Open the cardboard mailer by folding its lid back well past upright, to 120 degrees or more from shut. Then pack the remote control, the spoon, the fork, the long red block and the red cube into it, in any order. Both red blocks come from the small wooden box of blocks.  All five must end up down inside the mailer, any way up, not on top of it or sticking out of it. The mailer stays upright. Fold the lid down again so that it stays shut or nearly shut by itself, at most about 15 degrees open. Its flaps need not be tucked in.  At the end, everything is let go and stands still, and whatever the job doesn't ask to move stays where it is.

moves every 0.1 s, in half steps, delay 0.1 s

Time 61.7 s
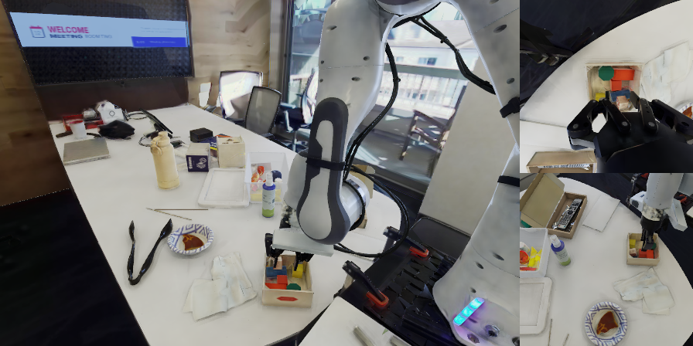C527 R522637380489599501401489506052e557472367

R507500501
R507500501
R507500501
R507500501
R506500499
R506500499
R505500497
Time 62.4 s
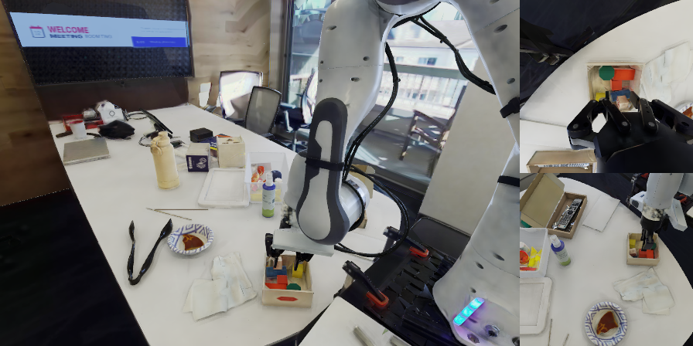C527 R522637380489599501401489505052e557472366

R505500497
R505500497
R504498498
R504498498
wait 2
R498510496499498498500
R493524494497496499500
R492534493
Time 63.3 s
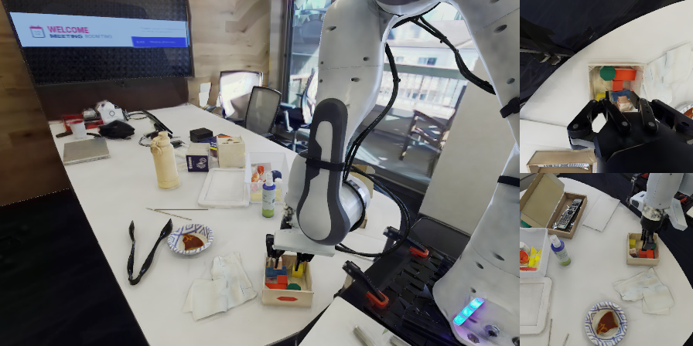C527 R523637379489599501401489504052e557472366

R489540494497496499500
R483542497
R482542499
R481538502
R481536502
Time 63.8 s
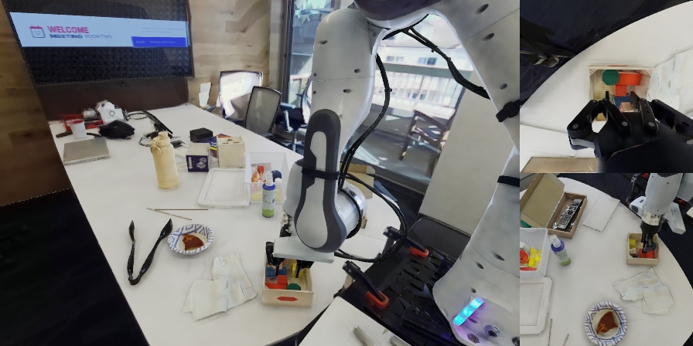C527 R523643378491600499400491503052e554477368

R484534503
R484534503
R484532503
R485530505
R485522505
